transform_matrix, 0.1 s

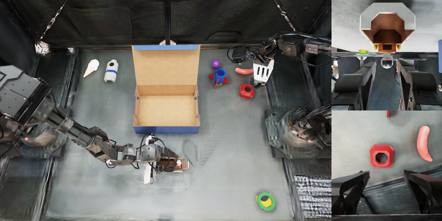R 196 -345 81, 0 -1 -100, 95 -32 0, 60. L -121 -34 60, -1 -92 -40, 100 -1 0, 32. Camera -295 -15 828, 43 2 -90, 1 -100 -2
right matrix: 0.318 0.948 -0.001 0.196 0.948 -0.318 -0.008 -0.345 -0.008 0.002 -1.000 0.081; gripper: 0.060
left matrix: 0.000 1.000 -0.009 -0.121 0.399 -0.008 -0.917 -0.034 -0.917 -0.004 -0.399 0.060; gripper: 0.032

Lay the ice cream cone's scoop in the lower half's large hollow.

right matrix: 0.319 0.948 -0.003 0.196 0.948 -0.319 -0.009 -0.345 -0.009 0.000 -1.000 0.081
left matrix: -0.006 1.000 -0.013 -0.108 0.423 -0.009 -0.906 -0.023 -0.906 -0.011 -0.423 0.087; gripper: 0.031
